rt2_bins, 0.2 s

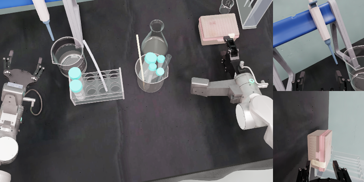R 579 -338 61, 92 -3 -39, 39 -2 92, 51. L 608 246 115, 96 -28 -2, -27 -91 -32, 70. Camera 163 1 985, 33 -5 -94, -16 -99 0

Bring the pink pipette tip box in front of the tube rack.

0 138 129 123 128 128 128 74 128 128 128 128 128 128 0
